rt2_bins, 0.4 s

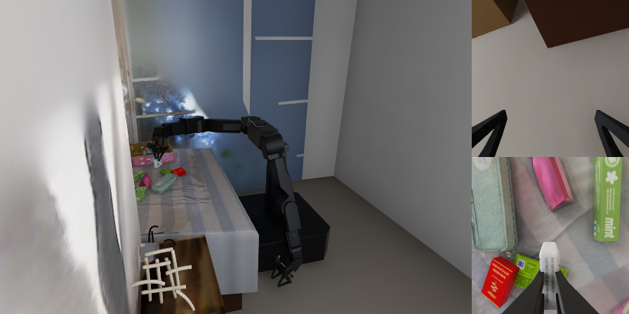R 750 -56 118, 18 27 -95, 82 -58 -1, 9. L 156 455 -492, 79 20 -58, 0 -95 -32, 99. Base. Camera 715 1674 796, -24 -90 -37, -97 25 0

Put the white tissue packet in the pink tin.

0 126 92 137 130 127 113 255 128 128 128 128 128 128 2 128 128 128
